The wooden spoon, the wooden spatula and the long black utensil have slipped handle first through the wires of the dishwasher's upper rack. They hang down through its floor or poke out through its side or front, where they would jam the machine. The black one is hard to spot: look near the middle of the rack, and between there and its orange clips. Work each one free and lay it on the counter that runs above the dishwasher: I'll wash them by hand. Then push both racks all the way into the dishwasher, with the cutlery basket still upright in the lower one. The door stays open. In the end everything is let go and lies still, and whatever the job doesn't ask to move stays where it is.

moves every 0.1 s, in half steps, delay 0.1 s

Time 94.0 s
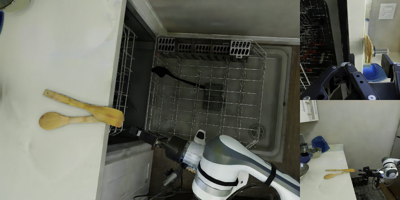C574 R429715250408503540498400503048e571685160

R508480506505502503500
R504490501
R499496498
R498498494
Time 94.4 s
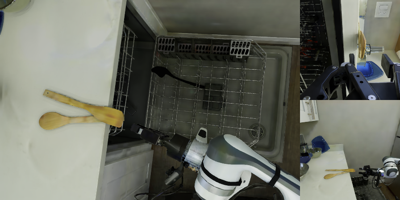C574 R431712251409500541500400501048e572684159

R496500495
R498500494
R498500494
R499502496
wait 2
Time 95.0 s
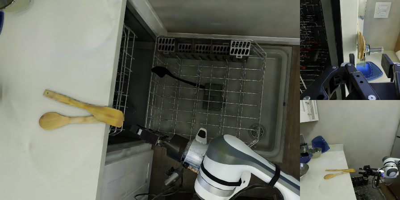C574 R430712251409500541500400500048e572684159

hold
R483504507501500502500
R468506517502500506500
R452508528504500507500
R442512542506500506500
R441512546506498504500
